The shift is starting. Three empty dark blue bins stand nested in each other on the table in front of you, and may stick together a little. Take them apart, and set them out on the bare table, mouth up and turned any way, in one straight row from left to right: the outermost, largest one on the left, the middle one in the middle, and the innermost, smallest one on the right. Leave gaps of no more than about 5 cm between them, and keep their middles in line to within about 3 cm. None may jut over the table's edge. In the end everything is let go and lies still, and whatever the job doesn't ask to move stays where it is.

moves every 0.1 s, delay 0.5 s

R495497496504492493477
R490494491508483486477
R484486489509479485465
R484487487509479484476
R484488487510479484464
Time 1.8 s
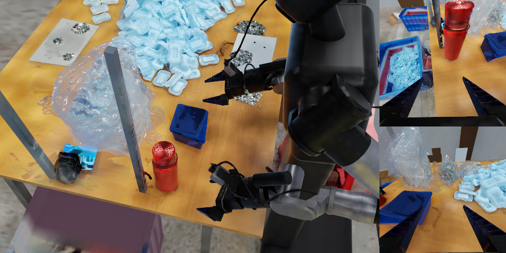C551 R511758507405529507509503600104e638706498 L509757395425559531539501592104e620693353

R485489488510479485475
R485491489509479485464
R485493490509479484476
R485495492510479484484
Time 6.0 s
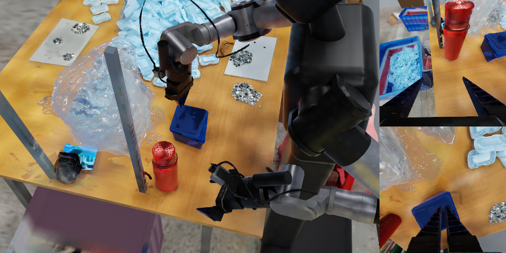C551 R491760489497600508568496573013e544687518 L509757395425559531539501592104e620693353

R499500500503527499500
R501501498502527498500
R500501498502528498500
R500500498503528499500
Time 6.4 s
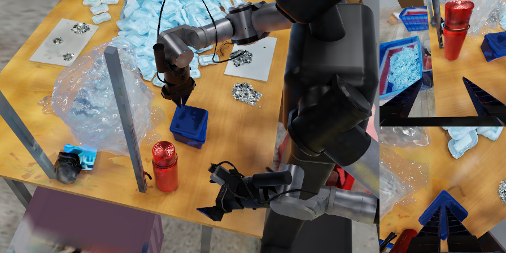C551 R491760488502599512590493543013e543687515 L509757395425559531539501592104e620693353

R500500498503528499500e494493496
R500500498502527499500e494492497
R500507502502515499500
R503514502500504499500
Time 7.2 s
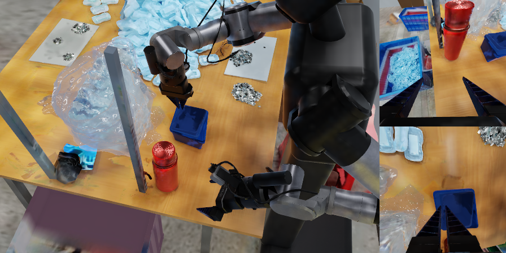C551 R491761487515598512594490466013e539684510 L509757395425559531539501592104e620693353

Re497493503
hold
R500494501
R500486501
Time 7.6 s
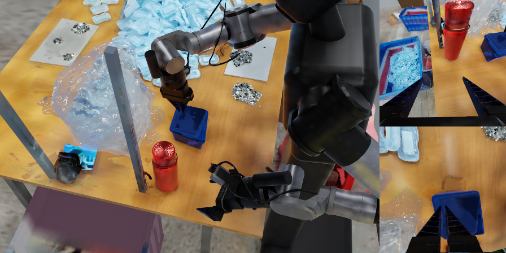C551 R492767488515598512593490464008e540686509 L509757395425559531539501592104e620693353

R500477499
R499472498
R499467498e494479510
R499464499e494475510
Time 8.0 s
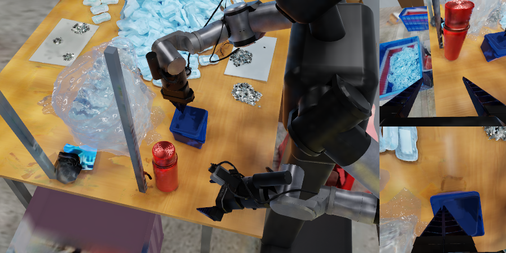C551 R492767488515598512593490465002e539684510 L509757395425559531539501592104e620693353

R498478501
R499494499
hold
hold
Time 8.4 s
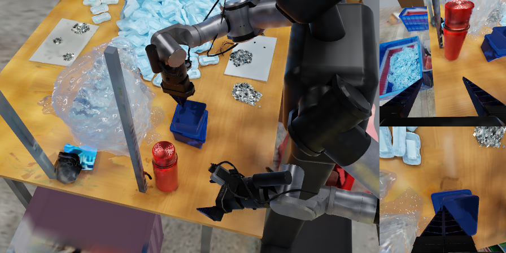C551 R493758488516598512593489464002e539681513 L509757395425559531539501592104e620693353

hold
hold
R508500513500488499498
R515501527500476499498
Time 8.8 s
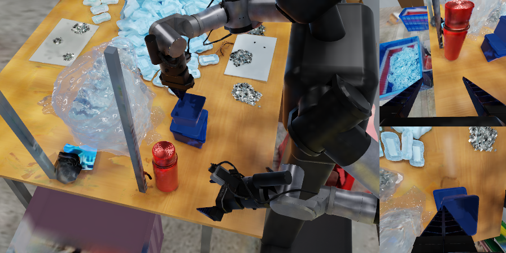C551 R492750488515598512593490465002e538676517 L509757395425559531539501592104e620693353

R518503534501472500498
R519503531500471500498e518489533
R518502531500471500498e519485532
R517501534501471500498
R518502531500471500498
R519503532500472500498
R518502532500472500498
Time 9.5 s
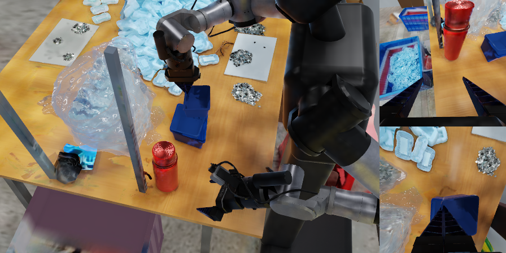C551 R498751500510598517599490503002e544674527 L509757395425559531539501592104e620693353

R518502532500472500498
R519503531501472500498
R519504531501471500498
R517508528500471500498
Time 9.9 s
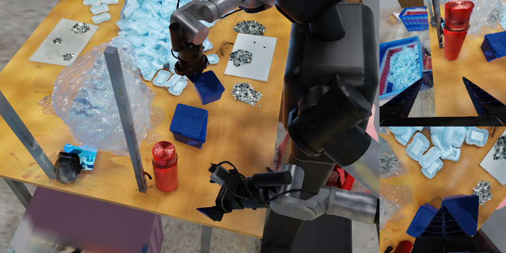C551 R504751512502598519591490540002e552669537 L509757395425559531539501592104e620693353

R515511526500472500498
R513519520500481499498
R511526517500490499498
R508536510500496500498
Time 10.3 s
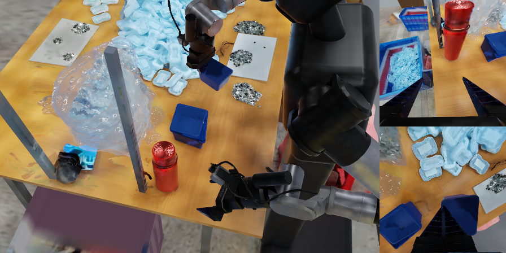C551 R510752525493598519566490574002e563665547 L509757395425559531539501592104e620693353

R505543506
R504533501
R503518502
R500509502
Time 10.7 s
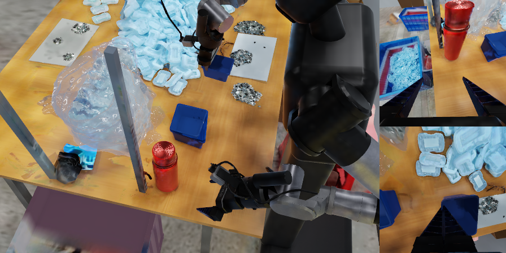C551 R515757535487598515538490592002e572663552 L509757395425559531539501592104e620693353

R501507500e501509498
R501503501501500499514
R501501500500501500510
R501501500500500500507
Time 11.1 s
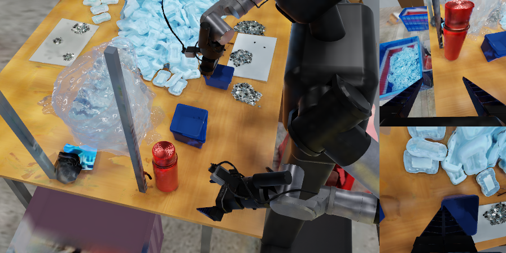C551 R516771537487598515536490593002e573669551 L509757395425559531539501592104e620693353

hold
hold
hold
hold
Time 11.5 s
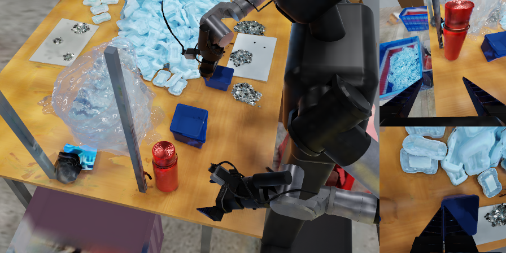C551 R517773537488598516536490593012e573671550 L509757395425559531539501592104e620693353

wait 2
R502483497 L502499511503507503483
R503467493 L503499522505514505483
R495462475497512502500 L505501526505517505473
R490467458495523503500 L504500527506517506481
R488476449494525504500 L504500527506517506473
R489484449495525504500 L505501527506517506481
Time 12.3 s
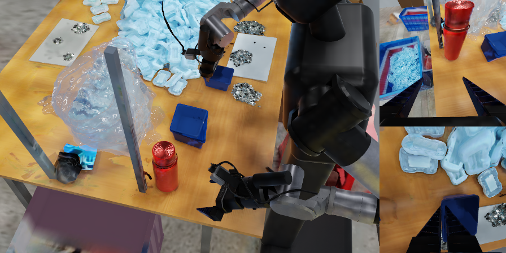C551 R517772537488598516536489593012e573671550 L509757396425558533540500591100e618693351

R492493450494525503500 L505500527506517506473
R492497450494525503500e483523484 L505501526505517505481
R493499452495525503500e484526481 L504500526505517505473
R495500450494525503500 L504500527506517506481
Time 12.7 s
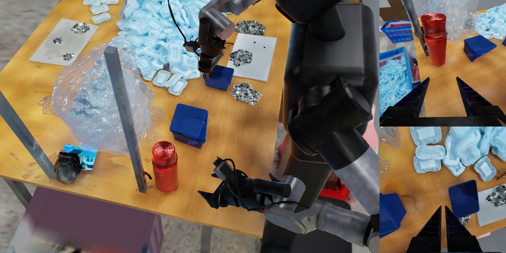C551 R516759526489598515557494582012e571668550 L511756407431548554560497580068e607691336

R495499451494526503500 L503501527506517506477
R495499451494526502500 L503503526506517506485
R494499451494526503500 L501503526503510504488
R493499452495526503500 L501505525500504501500
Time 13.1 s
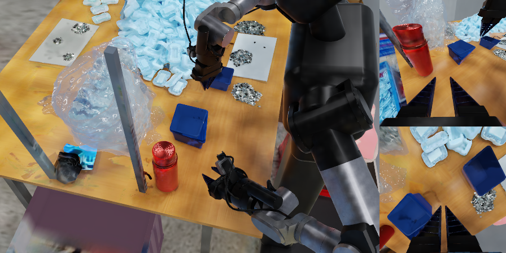C551 R513757503490599511587503550012e563675543 L513756419445536575580497560030e585691325

R494500452495525503500 L501503528
R494500453494526503500 L499504527
R495508468496518502500e489506480 L499505527
R496517481498509500500e492501489 L498506526
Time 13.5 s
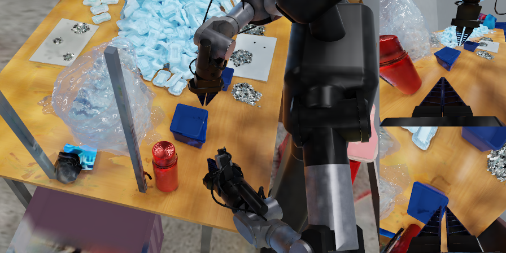C551 R511757482489599507599510511012e556685533 L514756430459526588591500542000e568693324

R497512494500503500500 L498505527
R500504498 L498506527
L499503516
L499501504
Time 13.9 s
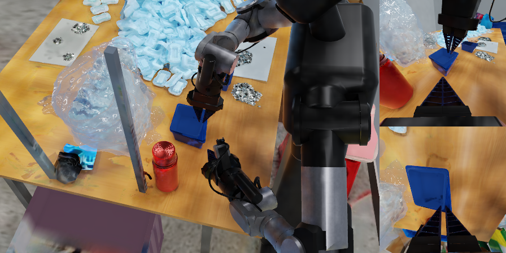C551 R509757466487599503597513479012e551691524 L514758440460526588591499541000e567700329

hold
hold
hold
hold
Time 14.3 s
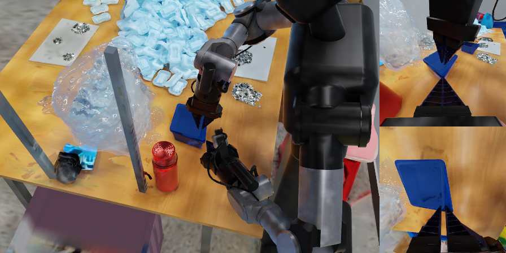C551 R508761463487599503596513474012e550691521 L513760450460525588591499541000e567706336

R497505499 L498503505
R496510499 L495505510
R497514500 L495504513
R499515500 L494504512
R500516500 L496505509
R500516500 L497505507
R501510501500501499488 L499505504
